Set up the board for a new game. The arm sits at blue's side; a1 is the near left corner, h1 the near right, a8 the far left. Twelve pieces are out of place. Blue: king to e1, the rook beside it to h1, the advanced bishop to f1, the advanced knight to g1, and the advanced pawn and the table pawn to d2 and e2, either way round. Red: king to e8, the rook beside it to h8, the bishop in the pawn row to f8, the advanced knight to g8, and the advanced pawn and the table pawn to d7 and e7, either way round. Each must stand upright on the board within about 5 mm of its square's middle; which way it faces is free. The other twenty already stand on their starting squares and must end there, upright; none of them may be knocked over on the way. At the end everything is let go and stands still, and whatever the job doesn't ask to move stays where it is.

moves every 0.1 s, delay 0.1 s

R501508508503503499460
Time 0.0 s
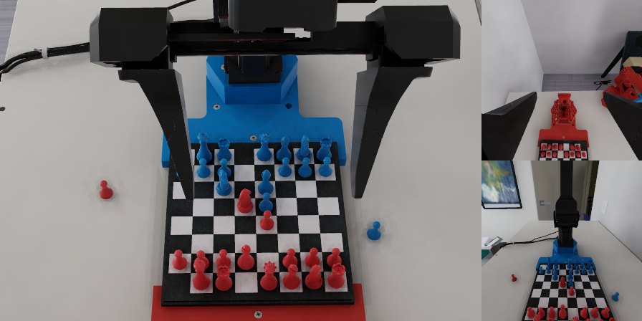C554 R505585303500565424400499499087

R501515516506505498460
R502526526510509496460
R502533533513512495467
R502540537515514495489
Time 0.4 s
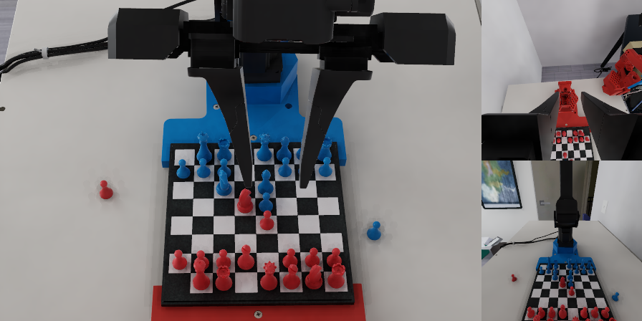C554 R506592311496572431400502507024

R502543537516515494500
R502546535517515494506
R502546534518515493500
R502548531518516493500
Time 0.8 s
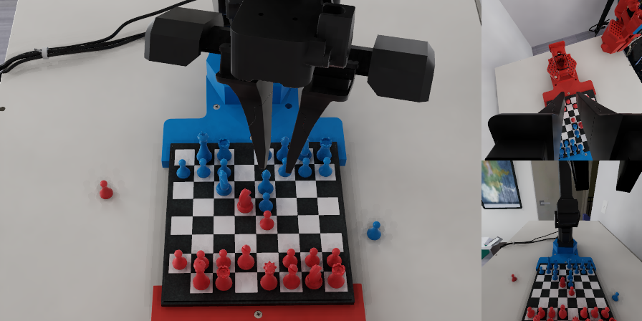C554 R508610326490586451404505529015

R502550529518516493500
R502552525518516493500
R501552522519516493500
R501547518515513495500
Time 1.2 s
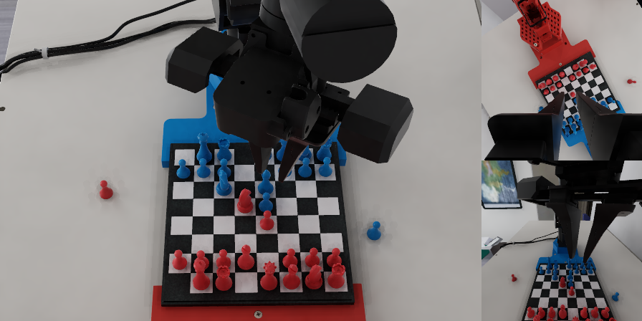C554 R508629337490597476414503551015

R501542514511511496500
R501531509506506498500
R501523505502502499500
R500511501
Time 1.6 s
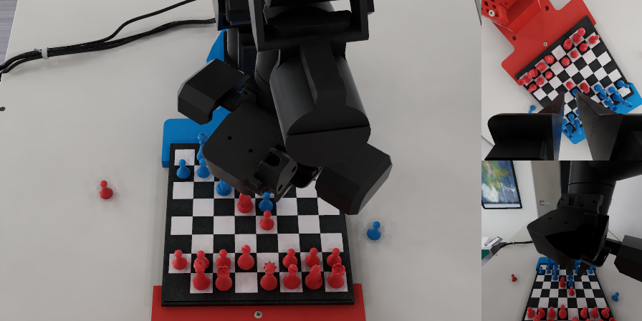C554 R509644343492599491421500561015

R500504501
hold
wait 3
R499504501
R498509503
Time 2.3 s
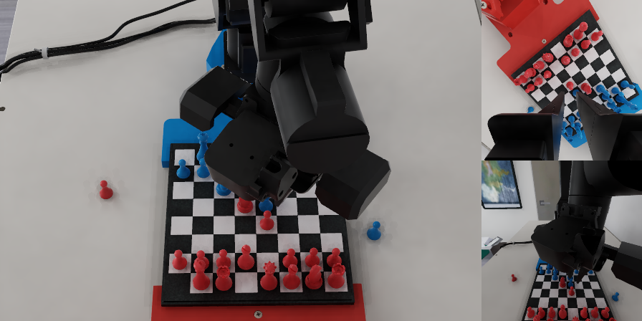C554 R509646343492599491421500561015

R498516504499500499500
R498520503
R499520502499501499500
R500518501
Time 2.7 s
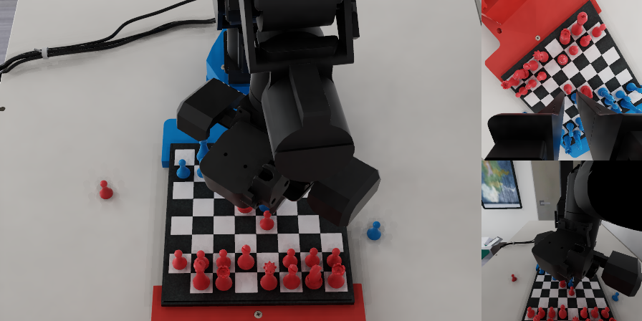C554 R508653345493599489421501561015

R501512500
R501507500
R500503500499500500493
R500502501500500500492
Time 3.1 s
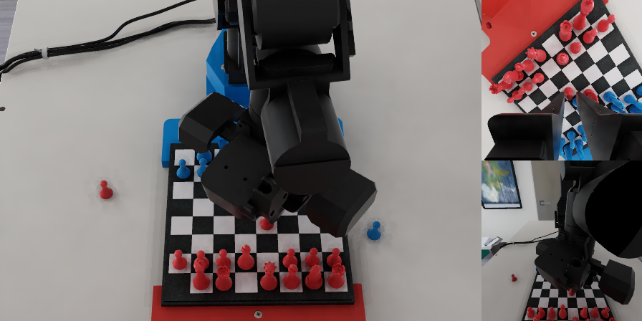C554 R508657345493599489421501562012

hold
hold
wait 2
R500497500500500500509
R500495500
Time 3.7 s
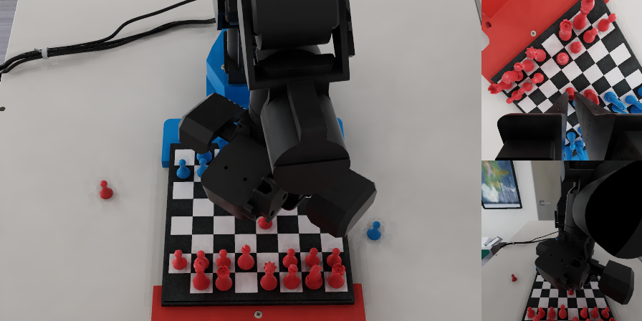C554 R508657345493599488421502562007

R500492500
R500491499
R500494499
R500498499
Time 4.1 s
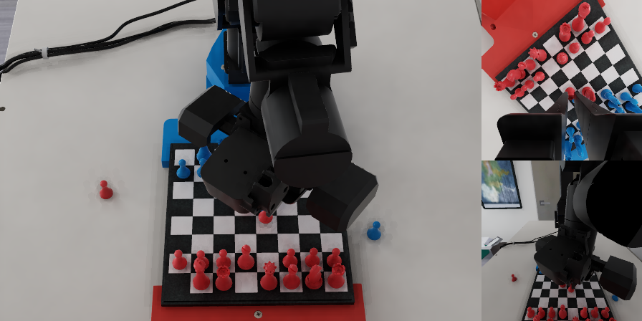C554 R508655345493599489421501562007

hold
hold
R500499495500502500500
R500498490500503500500
R500499480500507500500
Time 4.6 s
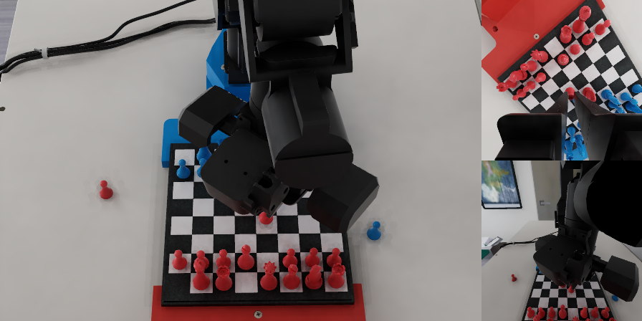C554 R508654344493599489422502562007

R501501473500509499500
R501505476500508499500
R501509484500505500500
R500508493
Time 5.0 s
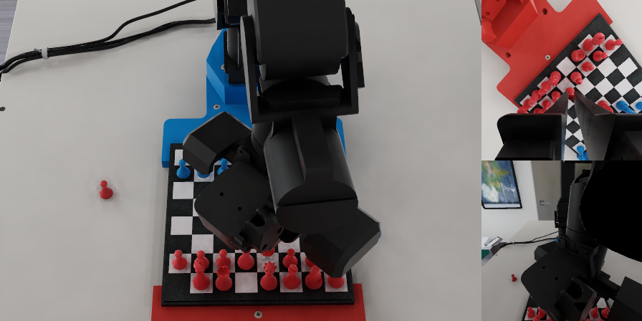C554 R508655335492599490429502570007

R500506497
R500502499500501500514
R500501500500501500506
hold
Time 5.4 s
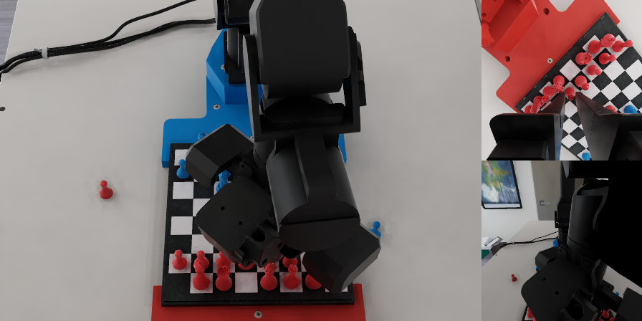C554 R508657334492599490430502571016

R499500501500500500495
hold
hold
hold
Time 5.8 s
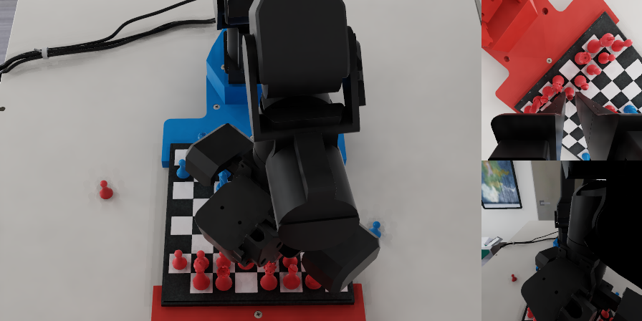C554 R508657334492599490430501572012

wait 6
R500493500
R500486500
R498478499499496500506
R496474499499492500506
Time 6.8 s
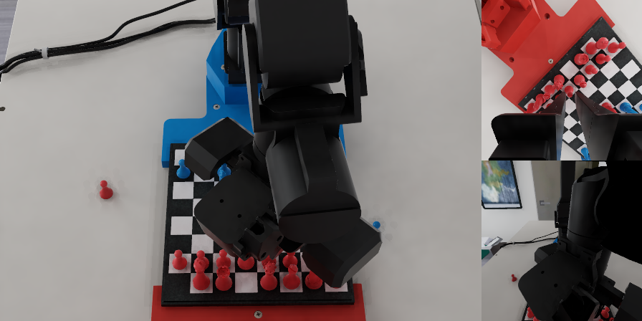C554 R508654334492599490430502571013

R491481496497482501500
R486490495496474502500
R482497494495468503500
R481498493495465504500
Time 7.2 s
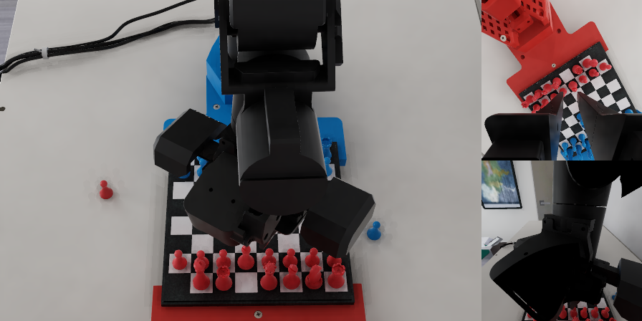C554 R504647332495599484413503550018

R480499494495465504500
R480500494495465503500
R482501494495467503500
R483502494495469503500
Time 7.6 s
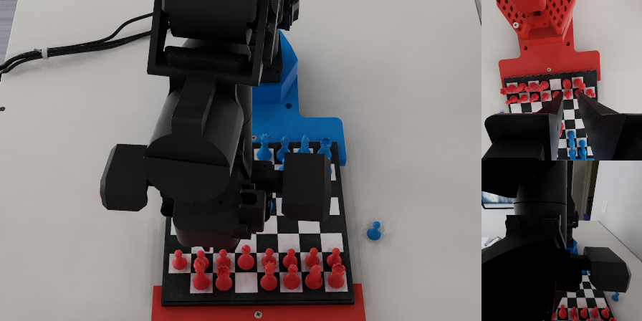C554 R496647330502597476400502503018

R489503496497478502500
R492504497498486501500
R498502498500494500500
hold
